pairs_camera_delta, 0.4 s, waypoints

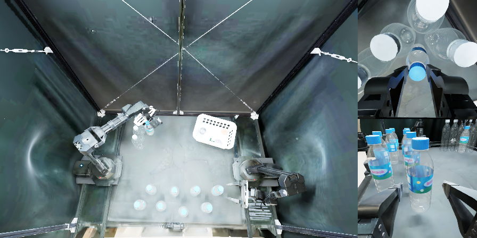R 289 426 1070, -99 -15 5, 16 -89 43, 62. L -212 20 1190, -3 44 90, 65 -67 35, 28. Camera 1252, 2 -45 -90

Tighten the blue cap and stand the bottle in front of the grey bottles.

R: position x=+0 y=+5 z=+8 rotation rx=+0.0 ry=+0.0 rz=-0.2 grip=+1 | L: grip=-12
